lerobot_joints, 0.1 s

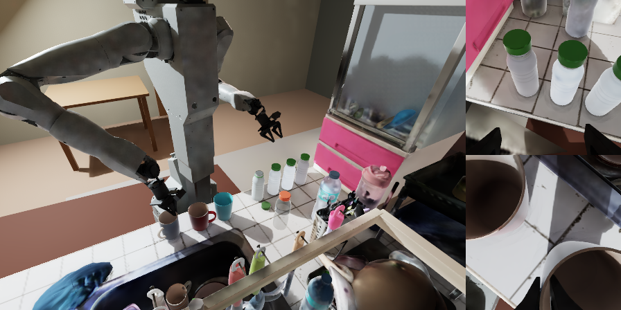R joints -35 -79 91 115 -76 -17 -23, 343 -343 100, 40 15 -90, 40 -92 2, 8. L joints -39 17 3 -130 20 35 -9, 376 274 224, 82 -1 -57, -2 -100 0, 66. Torso joints -170. Base. Camera 970 -601 822, -60 56 -56, 68 73 0
{"right_j1.pos": -34.8, "right_j2.pos": -79.3, "right_j3.pos": 91.4, "right_j4.pos": 114.8, "right_j5.pos": -75.6, "right_j6.pos": -17.0, "right_j7.pos": -22.9, "right_grip.pos": 8, "left_j1.pos": -39.3, "left_j2.pos": 16.9, "left_j3.pos": 2.8, "left_j4.pos": -130.0, "left_j5.pos": 19.6, "left_j6.pos": 34.6, "left_j7.pos": -9.1, "left_grip.pos": 73, "t1.pos": -170.0, "forward.pos": 0.0, "left.pos": 0.0, "turn_left.pos": 0.0}

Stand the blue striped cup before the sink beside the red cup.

{"right_j1.pos": -34.3, "right_j2.pos": -78.7, "right_j3.pos": 91.7, "right_j4.pos": 114.0, "right_j5.pos": -75.3, "right_j6.pos": -16.4, "right_j7.pos": -22.9, "right_grip.pos": 0, "left_j1.pos": -39.3, "left_j2.pos": 16.9, "left_j3.pos": 2.8, "left_j4.pos": -130.0, "left_j5.pos": 19.6, "left_j6.pos": 34.6, "left_j7.pos": -9.1, "left_grip.pos": 74, "t1.pos": -170.0, "forward.pos": 0.0, "left.pos": 0.0, "turn_left.pos": 0.0}
